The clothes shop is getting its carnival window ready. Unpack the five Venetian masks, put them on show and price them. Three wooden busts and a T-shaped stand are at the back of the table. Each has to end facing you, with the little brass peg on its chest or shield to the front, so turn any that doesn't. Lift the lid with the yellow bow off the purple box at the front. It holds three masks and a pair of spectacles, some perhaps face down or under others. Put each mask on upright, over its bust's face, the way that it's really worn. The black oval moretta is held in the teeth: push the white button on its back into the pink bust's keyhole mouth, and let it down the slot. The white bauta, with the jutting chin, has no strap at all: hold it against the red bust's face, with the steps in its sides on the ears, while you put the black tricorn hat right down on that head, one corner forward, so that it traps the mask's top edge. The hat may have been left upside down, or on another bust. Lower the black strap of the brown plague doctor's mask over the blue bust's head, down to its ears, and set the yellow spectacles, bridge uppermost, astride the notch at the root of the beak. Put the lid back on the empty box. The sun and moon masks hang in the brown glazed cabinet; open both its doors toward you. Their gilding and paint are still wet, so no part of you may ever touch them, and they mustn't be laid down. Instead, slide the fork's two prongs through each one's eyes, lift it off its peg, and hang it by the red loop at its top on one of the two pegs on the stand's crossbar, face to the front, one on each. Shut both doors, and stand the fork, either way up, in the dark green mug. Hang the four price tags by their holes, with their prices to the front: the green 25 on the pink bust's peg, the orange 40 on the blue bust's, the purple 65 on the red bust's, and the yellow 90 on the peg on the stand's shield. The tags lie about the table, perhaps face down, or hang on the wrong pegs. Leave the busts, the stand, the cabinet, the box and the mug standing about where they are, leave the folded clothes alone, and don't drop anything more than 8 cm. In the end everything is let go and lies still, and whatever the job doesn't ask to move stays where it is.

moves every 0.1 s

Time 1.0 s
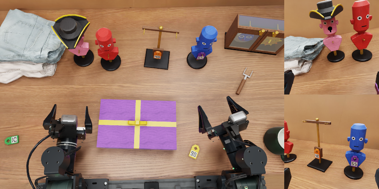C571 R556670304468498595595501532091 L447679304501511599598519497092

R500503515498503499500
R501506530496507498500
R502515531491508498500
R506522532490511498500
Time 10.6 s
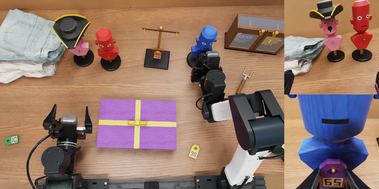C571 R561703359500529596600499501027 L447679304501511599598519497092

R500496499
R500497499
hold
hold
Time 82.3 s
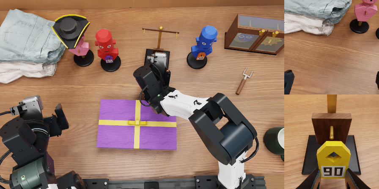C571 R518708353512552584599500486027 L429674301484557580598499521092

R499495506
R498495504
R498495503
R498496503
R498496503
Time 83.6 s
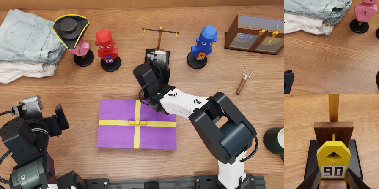C571 R518706355512551585599501485027 L429674301484557580598499521092

R501501507
R501502508500502501500
R501502509
R502502509500502500500
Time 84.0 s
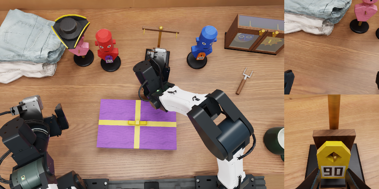C571 R518707358513551585599502484027 L429674301484557580598499521092

R502502505
R501501502
hold
hold
hold
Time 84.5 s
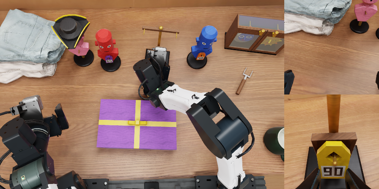C571 R518707359513550585599502483027 L429674301484557580598499521092

R501500499500501500515
R501500499500501500515
R501500499500501500509
hold
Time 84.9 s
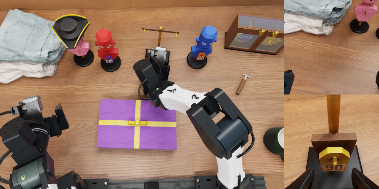C571 R518707359514551585598502483041 L429674301484557580598499521092

hold
hold
hold
hold
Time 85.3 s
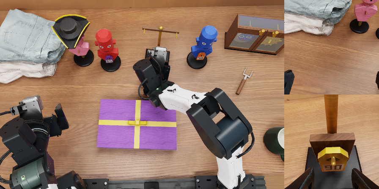C571 R518707359514550585598502482041 L429674301484557580598499521092

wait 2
R496494487500498500500 L495503498499496498500
R492488474 L490505496497491495500
R493486471500497500500 L490506496497491494500
R495478467 L485508495495486492500
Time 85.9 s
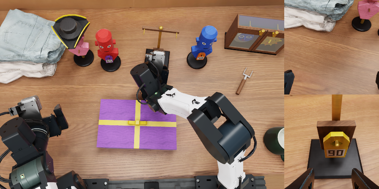C571 R516705354513551585599501484041 L427676300482560578597496525092

R502476466 L481508494494483490500
R518479469500501501500 L478507493494481490500
R530481475 L478502494496481491500
R535486481500502501500 L481498495497484493500
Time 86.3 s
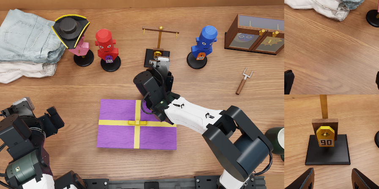C571 R520699345513551585599502484041 L422681298478569569591489541092

R537488480 L482498496497484494500
R538489478 L482499496497484494500
R537488476498498500500 L481500495497484493500
R536487476497497500500 L481500494497484493500
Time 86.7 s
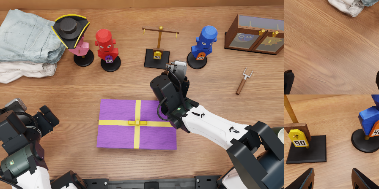C571 R533694339515551584598503480041 L418683296474575561583484554092

R535489476497497499500 L482500495497484493500
R535490475497496499500 L482499496497484494500
R523496481497496499500 L486497497498488496500
R522497481497495499500 L486497497498488496500
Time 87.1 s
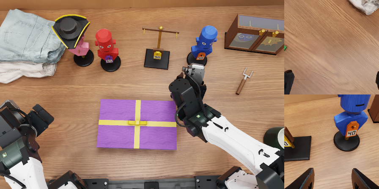C571 R544689333516552584598503480041 L414686295474581553574482565092

R526498478497495499500 L485498496497488496500
R533495474497495498500 L482498496497486495500
R523496480498495499500 L486498497498488497500
R521497480497495499500 L486498496498488496500
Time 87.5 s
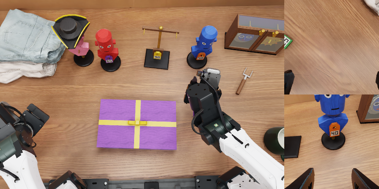C571 R554685327516552584598503479041 L411688294473585546565481573092

R525500477496494498500 L485498496498487496500
R531496475497495499500 L482500496497486495500
R520498481498494499500 L486498497498488496500
R518500481497493499500 L486499496497488496500
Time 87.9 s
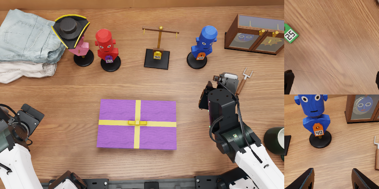C571 R564681321517553583598502479041 L408690292474588539556480581092

R522502478496493498500 L485499496497487496500
R527499476497494499500 L482501495496486495500
R516499483498493499500 L485499496497488497500
R514501483497491499500 L485499496497488497500
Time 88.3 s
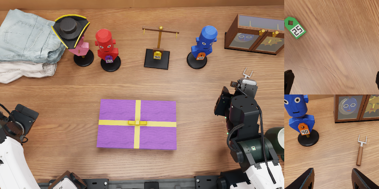C571 R575677315518554582597502477041 L405692291476592533545481587092

R518501480496491499500 L484499496497487496500
R523497478497491499500 L482501495496486495500
R511494486500490500500 L486500496497489497500
R509490488501488500500 L484501496497487496500
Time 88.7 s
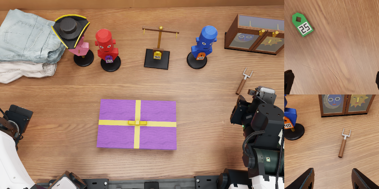C571 R585677308521557579597500474041 L402693290479594527536482592092

R513487486500488500500 L482502494495484494500
R511483489502489499500 L482502495495485495500
R496483499505487498500 L481503494495484494500
R487489503505487498500 L479504493494481493500
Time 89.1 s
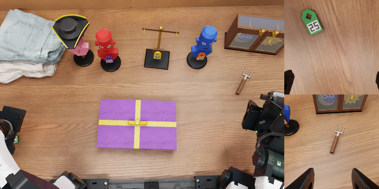C571 R592676303519559578597500476041 L398695289484597519522485596092

R488492503504490499500 L476507492493479491500
R492493502503493499500 L475508492493478491500
R494494502503494500500 L475507492493478492471
R494494501503495500500 L476507492492478492471
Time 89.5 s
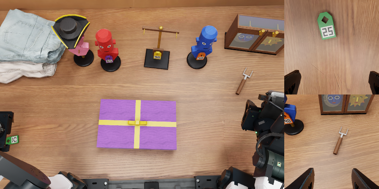C571 R590675303515558580598500482041 L391699286494600506498493600070

R495494501502496500500 L479511493493481494487
R496496501502497499500 L482515494495485495500
R498497501 L489511495496490498500
L492510497497493499500
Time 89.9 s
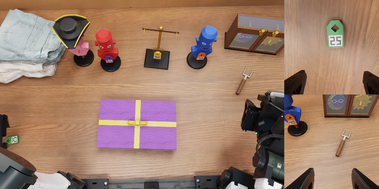C571 R589674304513557581599500485041 L387704285501600501485499599064

L493510499498496501500
L493512499499497501500
L496512497498497500500
L500514494497497499500
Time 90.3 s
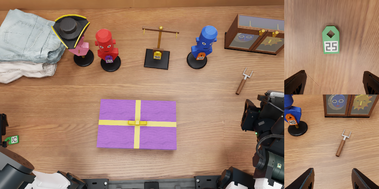C571 R589674304513557582599500485041 L385706286499600502483498599064

L501516493497498499500
L502517493497498498500
L502516492496498498500
L503513492496498498500
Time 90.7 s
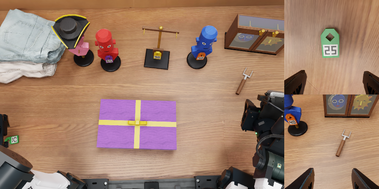C571 R589674304513557582599500485041 L385709286499600502483498599064

L503510492497498498500
L502508493497498499500
L502508493497498499500
L502508493497498499500
